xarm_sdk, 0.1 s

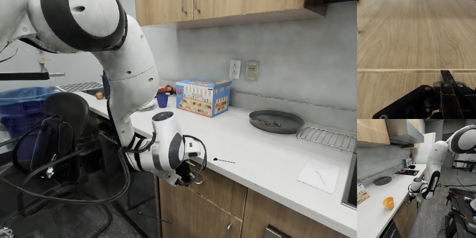R 638 102 67, 33 2 -94, -5 100 0, 0. Camera 176 -346 599, 64 68 -36, 73 -69 -1
arm.set_servo_cartesian([638.2, 102.4, 67.0, 180.0, 19.4, -177.2])
arm.set_gripper_position(2)

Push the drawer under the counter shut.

arm.set_servo_cartesian([623.4, 101.9, 83.2, 179.8, 19.7, -177.2])
arm.set_gripper_position(386)
